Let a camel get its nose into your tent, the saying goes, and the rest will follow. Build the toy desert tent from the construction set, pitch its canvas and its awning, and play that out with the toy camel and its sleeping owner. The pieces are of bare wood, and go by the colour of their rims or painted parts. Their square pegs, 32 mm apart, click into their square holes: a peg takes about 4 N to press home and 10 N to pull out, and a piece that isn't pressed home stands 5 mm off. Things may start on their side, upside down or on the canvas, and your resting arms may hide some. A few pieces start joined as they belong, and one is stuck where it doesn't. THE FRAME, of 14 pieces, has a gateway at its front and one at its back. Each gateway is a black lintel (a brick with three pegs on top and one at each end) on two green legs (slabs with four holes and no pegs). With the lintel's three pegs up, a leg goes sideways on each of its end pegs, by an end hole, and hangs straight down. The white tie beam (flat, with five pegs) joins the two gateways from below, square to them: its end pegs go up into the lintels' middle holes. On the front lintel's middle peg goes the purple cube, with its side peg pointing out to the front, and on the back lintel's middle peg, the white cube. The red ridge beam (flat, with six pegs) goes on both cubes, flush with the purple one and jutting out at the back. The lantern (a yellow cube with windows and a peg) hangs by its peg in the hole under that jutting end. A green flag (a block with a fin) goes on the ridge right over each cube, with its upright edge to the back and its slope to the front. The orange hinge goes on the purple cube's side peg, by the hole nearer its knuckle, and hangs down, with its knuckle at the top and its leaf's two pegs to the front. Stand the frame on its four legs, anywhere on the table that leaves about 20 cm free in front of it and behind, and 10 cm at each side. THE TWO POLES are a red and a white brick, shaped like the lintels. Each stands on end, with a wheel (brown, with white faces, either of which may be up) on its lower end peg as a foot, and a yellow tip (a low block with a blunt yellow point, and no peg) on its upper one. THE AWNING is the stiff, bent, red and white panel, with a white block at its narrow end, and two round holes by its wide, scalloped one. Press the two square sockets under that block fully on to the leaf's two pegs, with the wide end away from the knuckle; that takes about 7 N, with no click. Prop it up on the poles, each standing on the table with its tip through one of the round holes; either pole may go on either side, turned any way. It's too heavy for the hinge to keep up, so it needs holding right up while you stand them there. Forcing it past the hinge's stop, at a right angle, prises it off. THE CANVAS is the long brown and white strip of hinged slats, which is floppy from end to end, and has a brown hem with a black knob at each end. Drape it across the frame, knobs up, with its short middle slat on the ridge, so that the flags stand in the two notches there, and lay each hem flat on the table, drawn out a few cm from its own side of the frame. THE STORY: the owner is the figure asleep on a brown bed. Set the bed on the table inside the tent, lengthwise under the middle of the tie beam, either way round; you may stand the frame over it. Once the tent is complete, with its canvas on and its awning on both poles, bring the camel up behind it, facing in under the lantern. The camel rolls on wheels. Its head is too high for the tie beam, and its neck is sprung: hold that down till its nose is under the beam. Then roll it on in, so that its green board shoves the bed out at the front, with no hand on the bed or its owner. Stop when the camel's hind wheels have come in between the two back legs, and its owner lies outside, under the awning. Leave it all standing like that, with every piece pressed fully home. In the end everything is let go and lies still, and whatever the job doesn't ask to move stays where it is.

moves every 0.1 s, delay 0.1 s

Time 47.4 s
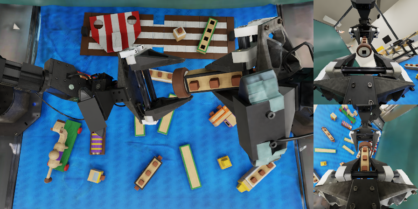C578 R521587281445576534473445579031 L513595282591458497523556420062

L497486498500500497500
L497486498499500497500
L497485499499500497500
L497486498500500497500
L497486497500501496500
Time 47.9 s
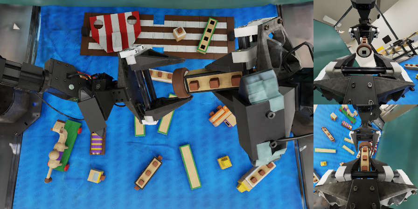C578 R521587281445576534473445579031 L513595282591458497523555420062

L496485498500501496500
L497485498500501496500
L497486498499500497500
L497486498499500497500
L497486499499500497500
L497486497500501497500
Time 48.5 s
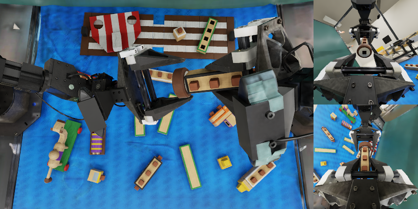C578 R521587282445576534472445579031 L513595282591458497523555420062

L497487497500501497500
L496486497500501497500
L497486498500500497500
L497486499499500497500
L497485498500500496500
L497485497500501496500
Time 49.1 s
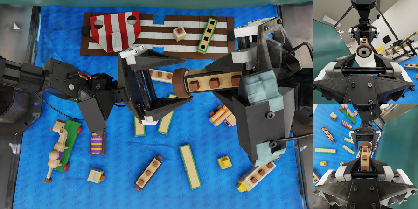C578 R521587282445576534472445579031 L513595282591458497523555420062

L497486498500501497500
L497486498500500497500
L497486498499500497500
L497486499499500497500
L497485498500501496500
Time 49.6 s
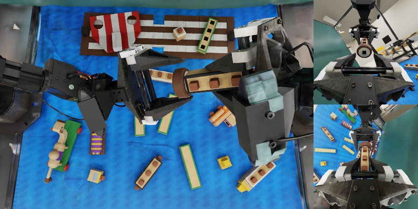C578 R521587282445576534472445579031 L513595282591458497523555420062

L496486497500501496500
L496487497500501496500
L495489496499500497500
L495491496499500497500
L495491496
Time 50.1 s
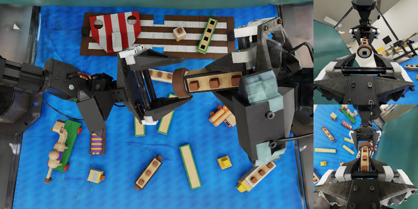C578 R521587282445576534472445579031 L512594281590457497523555420062

L496492497
L496493498
L496493498
L496493498
L496493498
L496493498
L497493498
L497494499
